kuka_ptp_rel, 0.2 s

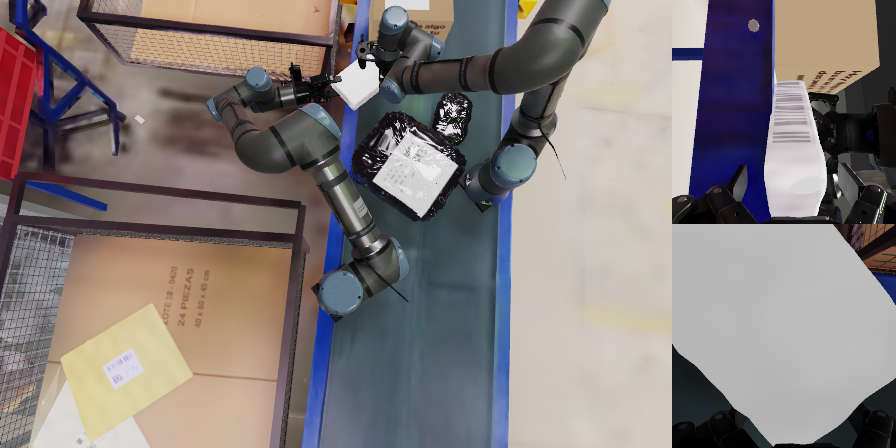R joints -69 -109 -119 -42 90 -32, 512 -250 407, 0 0 -100, 80 -60 0, 88. L joints -94 -154 -63 -144 20 90, 574 -120 417, -41 -91 1, 1 0 100, 87. Camera 14 310 1662, 14 -10 -99, -59 -81 0

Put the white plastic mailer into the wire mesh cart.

R: PTP_REL {A1 0.20, A2 -0.12, A3 0.17, A4 -0.05, A5 0.00, A6 0.54}
